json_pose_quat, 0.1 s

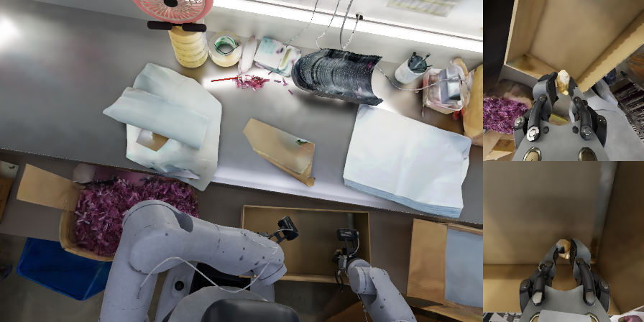R 236 -407 -100, 21 3 -98, 11 -99 -1, 21. L 234 -87 49, 10 -11 -99, -75 -66 0, 18. Camera 300 59 1071, 19 -3 -98, 16 -98 6
{"right": {"position": [0.236, -0.407, -0.100], "rotation": [0.010, -0.993, -0.055, -0.108], "gripper": 0.021}, "left": {"position": [0.234, -0.087, 0.049], "rotation": [0.028, 0.909, -0.409, 0.067], "gripper": 0.018}}

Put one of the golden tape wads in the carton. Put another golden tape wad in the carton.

{"right": {"gripper": 0.000}, "left": {"position": [0.230, -0.091, 0.013], "rotation": [0.028, 0.909, -0.410, 0.064], "gripper": 0.000}}
